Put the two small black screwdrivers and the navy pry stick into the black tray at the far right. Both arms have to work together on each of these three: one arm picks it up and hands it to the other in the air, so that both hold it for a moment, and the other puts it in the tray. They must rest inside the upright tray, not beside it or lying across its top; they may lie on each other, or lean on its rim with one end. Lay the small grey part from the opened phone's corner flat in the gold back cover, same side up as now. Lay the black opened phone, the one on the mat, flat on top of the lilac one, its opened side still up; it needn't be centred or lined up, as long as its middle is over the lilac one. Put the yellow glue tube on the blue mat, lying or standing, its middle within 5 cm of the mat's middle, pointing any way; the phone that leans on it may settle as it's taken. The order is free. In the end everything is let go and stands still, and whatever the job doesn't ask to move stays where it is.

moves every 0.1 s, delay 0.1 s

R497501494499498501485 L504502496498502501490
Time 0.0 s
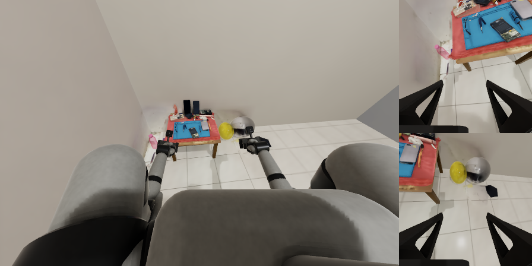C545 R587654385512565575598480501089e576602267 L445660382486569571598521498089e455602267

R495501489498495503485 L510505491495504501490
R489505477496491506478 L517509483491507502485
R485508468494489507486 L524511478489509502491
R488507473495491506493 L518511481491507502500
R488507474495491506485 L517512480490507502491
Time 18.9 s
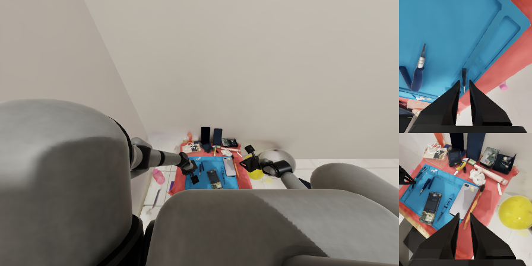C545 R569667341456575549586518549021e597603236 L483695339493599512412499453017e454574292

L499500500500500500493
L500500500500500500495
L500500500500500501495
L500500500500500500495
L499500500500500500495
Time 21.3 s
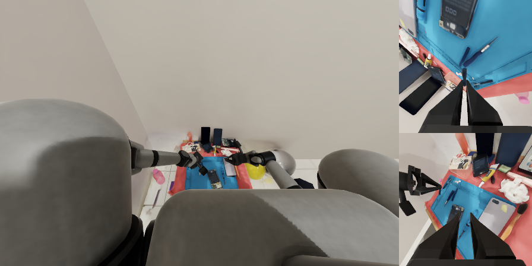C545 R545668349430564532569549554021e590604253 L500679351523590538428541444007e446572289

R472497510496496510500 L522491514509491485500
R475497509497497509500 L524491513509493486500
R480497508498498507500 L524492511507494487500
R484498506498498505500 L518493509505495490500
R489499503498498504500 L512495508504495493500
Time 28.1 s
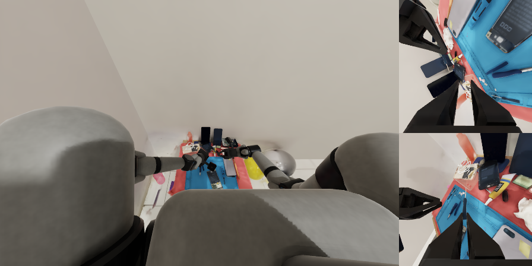C545 R536674363420555525559561553007e579600275 L513671355539575554448566446024e446577286

R529505524504508488500 L499507498496510511500
R522505520504508490500 L500506498496509509500
R523505519504508490500 L499506499496508509500
R527508521504508488500 L498508498496509511500
R524506519503507490500 L499507497496509510500
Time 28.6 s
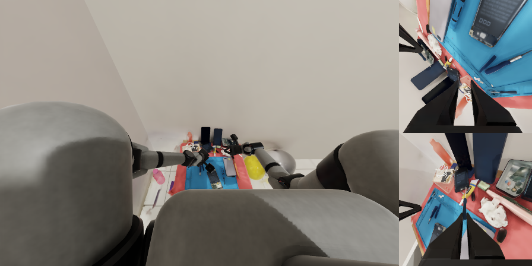C545 R551678373437567539576545547007e578597279 L511676354532585543430552450024e449574290

R523503521503507490500 L500505498496509509500
R525504523504508489500 L498507498496509511500
R523504520504507490500 L498506499497508510500
R522503520504507490500 L500506498496509509500
R524504523504508489500 L499507498495510510500
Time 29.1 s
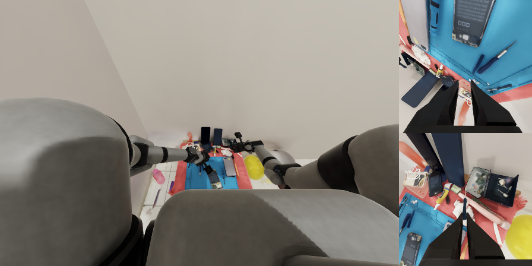C545 R565681382456575550589526538007e575593286 L510680352522592532417535457024e453572293

R519502521503507490500 L498506499496509510500
R516504520504506492500 L498508501497508508500
R509507514502505493500 L499508498497507508500
R508507513502504494500 L497508499498506507500
R511507510502503495500 L499507499498505506500
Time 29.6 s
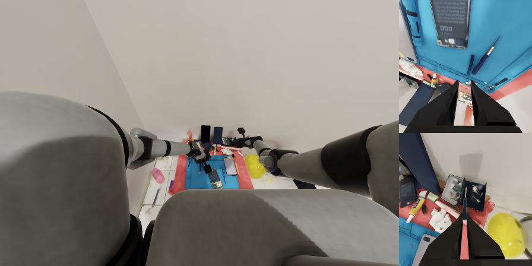C545 R575675393475577558595510528007e571583296 L509675353512597523408519467024e456565298

R511505509502503496500 L498507499498504505500
R509502509502503496500 L499507499498505505500
R507502507501502496500 L500507498497506505500
R506503506501502497500 L500506499497506506500
R506502506501502497500 L497506500498505507500
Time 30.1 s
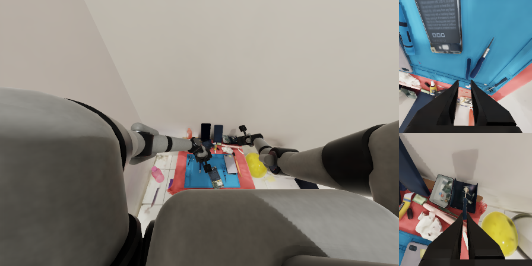C545 R577669402482578560597503525007e569580302 L507670357505598518404510473024e456560304

R505502505 L498505500499504505500
R498501504 L499505499498505505500
R496502502 L497505500498505506500
R497504499 L499503501499503504500
R498503499
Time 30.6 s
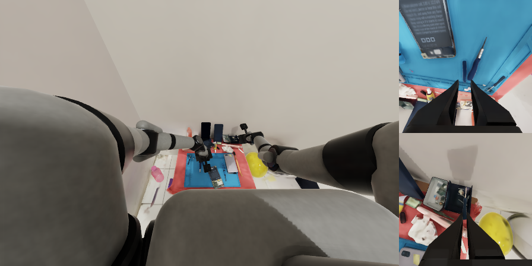C545 R579666398487577562598500521007e566578297 L505670351498599514402501480024e457559302

R497503499
R497503499 L498500501
R498502500 L498500501
L499500502
hold
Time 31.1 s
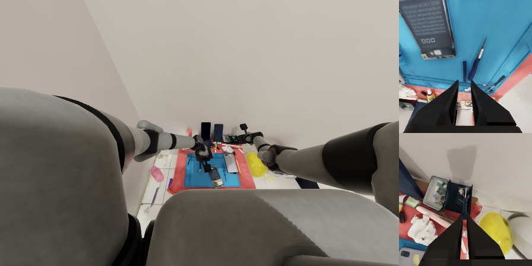C545 R579667397487578562598500521007e565578298 L505670351497599514402500481024e457559302

hold
hold
hold
hold
hold
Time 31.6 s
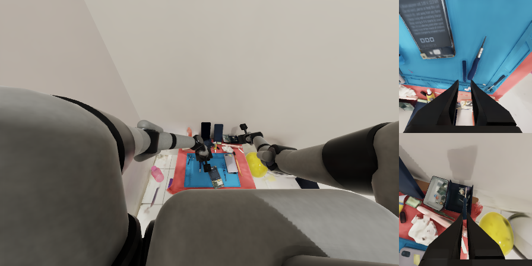C545 R579667397486577562598500521007e565578298 L505670352497599514402500481024e458559302

hold
hold
R499503502
R498506504
R496512508500498500500 L500502499
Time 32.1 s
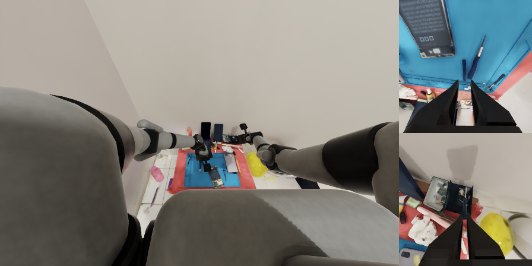C545 R578667398486577562598500522007e564579298 L505669352497599515402500482024e457559302

R495516508501498499500 L496505499
R496515507500499500500 L495505500
R497516506 L497502501
R499514508500499499500 L502498499
R499513506500499499514 L502497500
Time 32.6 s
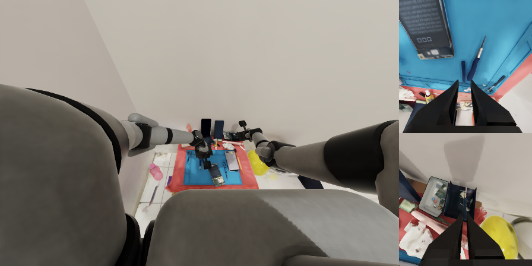C545 R580663409484577562597500525007e569577307 L509662358497599514402500480024e459554308

R499513502 L498498500
R500508501500499500505 L498497498
R500503501 L501495499
L502494499
L501496499
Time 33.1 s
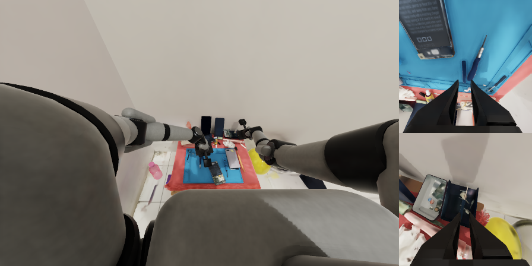C545 R576658405483577562597500526017e565573303 L505654354497599515402500480024e453547304

R501497498 L500498499
R501492496
R509483497500501499500
R503483495 L505497499
R503483488e505535468 L505499500
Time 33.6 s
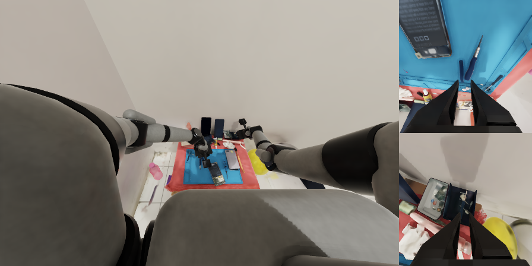C545 R577656404485576563597498525017e565579298 L504657352496599514402499480024e453550303

R501494483 L503501500
R503497486
R501498492
R499497498
hold
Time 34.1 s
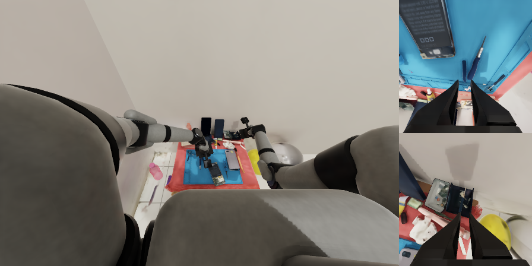C545 R578652400486577562597498525017e567589289 L505657352497599514402500481024e453550303

hold
hold
hold
hold
hold
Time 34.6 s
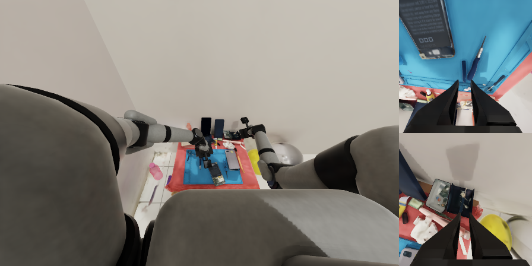C545 R578652400485577562597499525017e567589289 L505657352497599514402499481024e454550303

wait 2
L501501501
L503503502
L506504501
L507503501
L506503501
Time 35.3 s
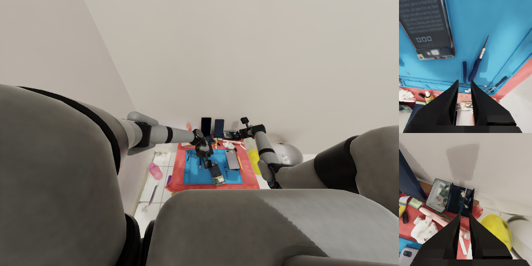C545 R578652400485577562597499525017e567589289 L506659353496599515402499480024e455552303

L505503501
L505504501499501499500
L505502501
L503503500
L502505500
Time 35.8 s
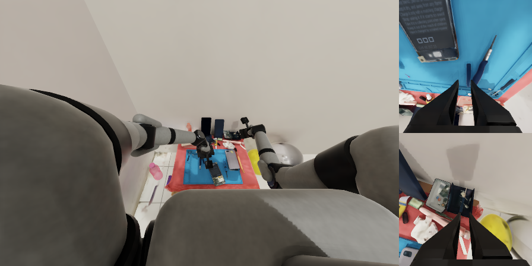C545 R578652400485577562597499525017e567589289 L508662354497599514402499481024e457554303

L501505499
L502503499
L502501500
hold
hold
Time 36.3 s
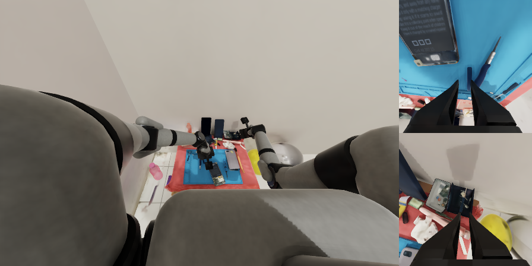C545 R578652400485577562597499525017e567589289 L508664353497599514402500481024e459556303

L499498500
L498498500
L496498499
L495498499
L494499500
L495499500
L496499499
L496499499
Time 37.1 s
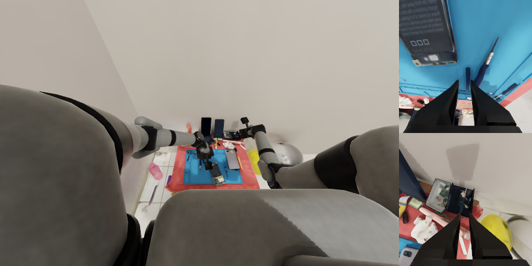C545 R578652400485577562597499525017e567589289 L507664353498599514402500481024e458556303

L497500500
L497501500
L498501500
L498501499
L498502499
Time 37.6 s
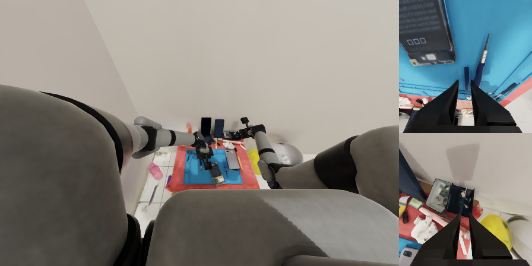C545 R578652400485577562597499525017e567589289 L507665354497599514402500481024e458556303

hold
L500501499
L500501499
L501501499
L500501499
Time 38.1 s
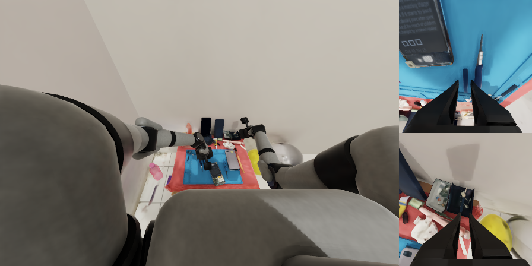C545 R578652400485577562597499525017e567589289 L506666353497599514402500481024e458556303

L500500500
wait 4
L500499500
L500499500500500500495
L500499500500500500495
L499499500500500500492
L500499500500500500492
L500499500500500500493
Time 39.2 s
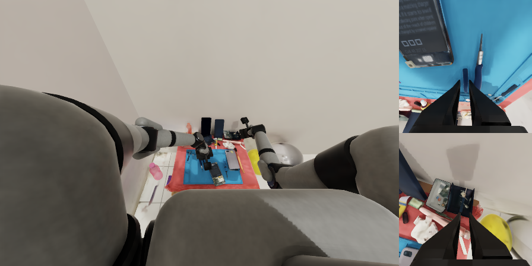C545 R578652400485577562597499525017e567589289 L506666353497599514402500481015e458556303

L500499500500500500495
L500499499500500500495
L500499499500500500495
L500499499500500500495
L500500499500500500495
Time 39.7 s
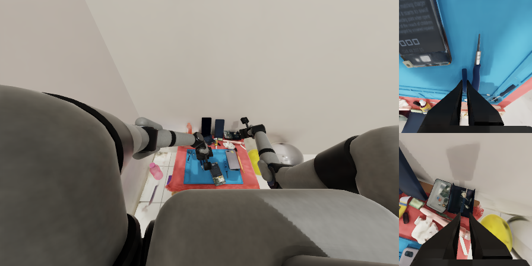C545 R578652400485577562597499525017e567589289 L506666354497599514402500481008e458556303

L500500500500500500495
L500499500500500500506
hold
hold
hold
R496498497499498502500 L500495500
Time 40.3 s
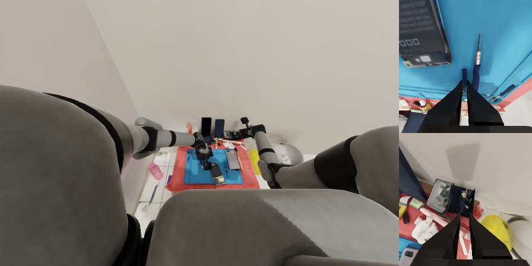C545 R578652400485577562597499525017e567589288 L506666354497599514402500481008e458556303

R493497493499497504500 L500490500
R485494487498496506500 L500480502501498499500
R479494480497494508500 L496474505502497499500
R474494476497493510500 L495476508503495496500
R476495474496493511500 L496482508504492493500
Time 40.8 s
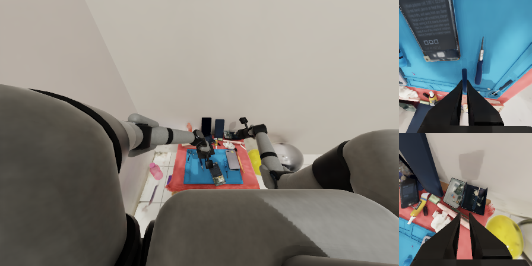C545 R570649394472576558594510532017e568593283 L508659353501599515402504480008e454553302

R486498483497496506500 L497489505503494495500
R486496485498496506500 L499492505504493493500
R478492480497494509500 L503490507506490489500
R484495485498496506500 L500493505503493492500
R485497484497496506500 L498494505503492492500
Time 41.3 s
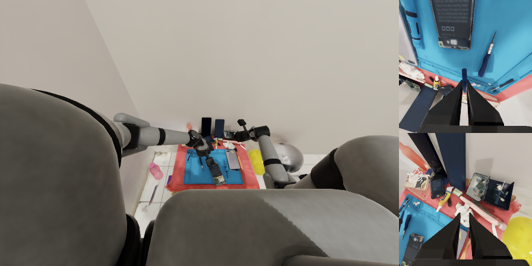C545 R560646385455574551588526540017e571597276 L509654355512596523407519469008e447551300

R478493479496494509500 L503490508505490488500
R483494486498495507500 L501494505504493492500
R484495485498496506500 L500495504503492493500
R479493479497494509500 L503490506505490489500
R483495485498495507500 L502492505504493492500
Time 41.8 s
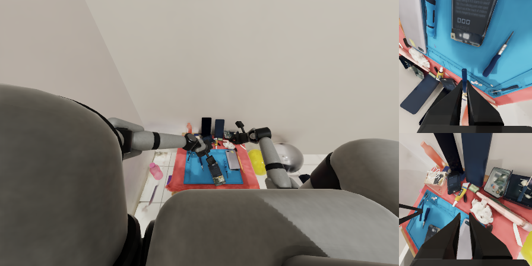C545 R550644376442569543580539546017e572599272 L511651358524591533417537459008e443553297

R485496485498496506500 L499494505504492492500
R479492480497494509500 L502491508505490488500
R483494485498495507500 L501494504503493492500
R485496485498496506504 L499495504503493493500
R482493482497495507500 L502491506504491490500
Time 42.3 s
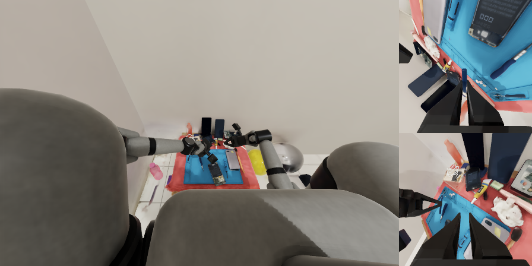C545 R541641368429562534569551551018e573601268 L512648360533584543430552452008e439556294

R482494484497495507500 L501493505504492492500
R487496488498497505500 L500495504503494494500
R489495489499497505500 L501494505503494493500
R488495490499497505500 L501493505503494493500
R492497492499498503500 L499495504502495495500
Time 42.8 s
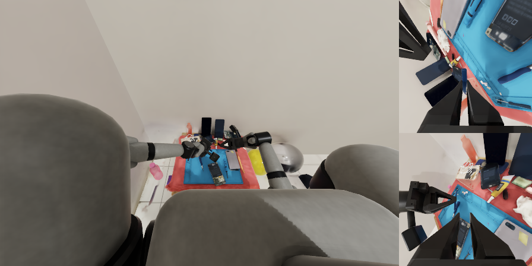C545 R533638361421555527560560554020e573602265 L514645362539576552444565448008e438559292

R493497494499498503500 L499496503502496496500
R494497495499498503500 L500494505503495495500
R495498495 L501493505503494494500
R495498494499498502500 L501494504503494493500
R495498495 L500495504502495494500
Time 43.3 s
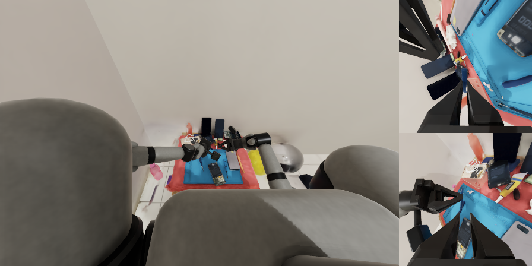C545 R530637358418551524555563555020e573603264 L515644363542569559454572448008e437562290

R498499499 L498496504501495496500
L499495504502495496500
L499495503502497497500
L499498501
L498498502
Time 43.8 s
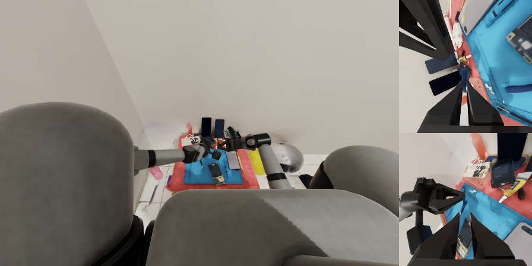C545 R529637357417551522554564555020e573603263 L516643364543565563462576447008e437565289

L498497503
L498497503
L498497503
L499498502
L499498502
L499498501
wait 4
R498501500
R495502501
R489505502
R486506504
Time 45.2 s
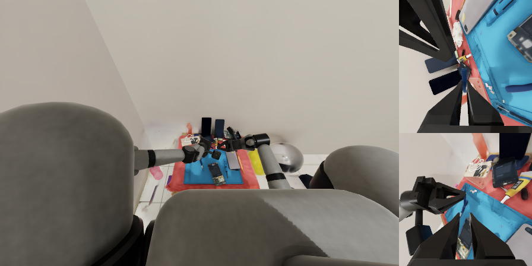C545 R527638357416550522553565555020e573603264 L515643364543565563463576447008e437565288

R490505503
R494504503
R495505504
R493505503
R495503503
